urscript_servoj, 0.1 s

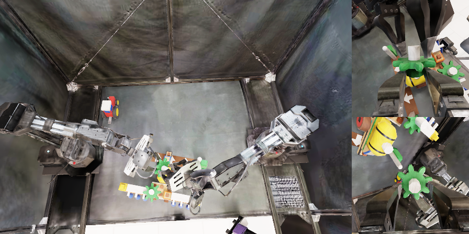R joints 29 11 -7 -43 60 -69, -136 43 265, 30 67 -67, -48 72 50, 46. L joints -13 -19 29 -14 32 31, -116 73 247, -31 -67 -67, -84 52 -14, 29. Camera -276 10 1033, 42 -2 -91, -5 -100 0
servoj([0.5143, 0.1966, -0.1254, -0.7529, 1.0495, -1.2100]) # right
rq_move(74) # right
servoj([-0.2212, -0.3245, 0.5147, -0.2529, 0.5636, 0.5341]) # left
rq_move(140) # left

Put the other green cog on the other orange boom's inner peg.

servoj([0.5145, 0.1986, -0.1189, -0.7558, 1.0452, -1.2013]) # right
rq_move(73) # right
rq_move(255) # left
